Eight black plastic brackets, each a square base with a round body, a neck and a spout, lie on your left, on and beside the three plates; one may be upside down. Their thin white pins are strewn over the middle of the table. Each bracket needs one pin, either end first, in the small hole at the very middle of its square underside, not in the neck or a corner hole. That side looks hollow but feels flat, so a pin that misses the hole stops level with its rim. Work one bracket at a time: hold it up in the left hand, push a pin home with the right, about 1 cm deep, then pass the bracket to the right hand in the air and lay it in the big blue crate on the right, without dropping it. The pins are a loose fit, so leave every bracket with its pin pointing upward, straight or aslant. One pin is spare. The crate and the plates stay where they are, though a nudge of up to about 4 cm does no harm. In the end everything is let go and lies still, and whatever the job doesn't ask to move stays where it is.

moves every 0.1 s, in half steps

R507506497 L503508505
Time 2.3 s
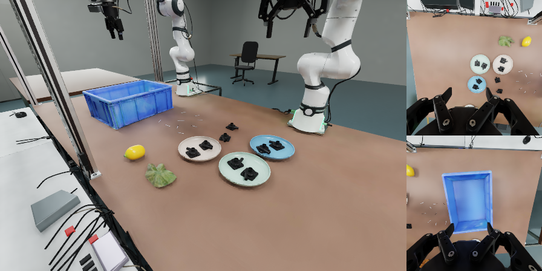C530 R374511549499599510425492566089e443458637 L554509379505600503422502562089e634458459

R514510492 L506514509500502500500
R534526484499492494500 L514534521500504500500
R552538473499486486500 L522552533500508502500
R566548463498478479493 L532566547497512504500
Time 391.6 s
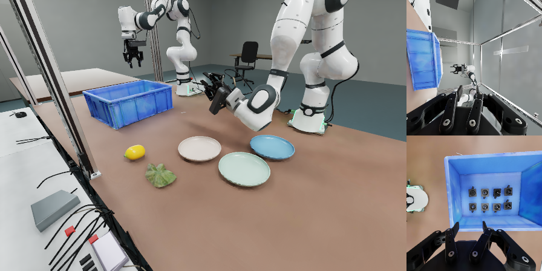C530 R380554586501600500438500422067e451458679 L501545461432458560532409472040e604475451

done
